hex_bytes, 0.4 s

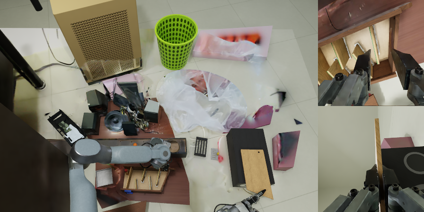R 584 1392 205, 84 1 54, -1 100 0, 5. L -10 1345 321, 0 100 0, 92 0 -40, 28. Camera 1528, -1 88 48, 100 2 0

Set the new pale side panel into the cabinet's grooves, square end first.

6A172F6F481E507801FFF800800800800800800B8C
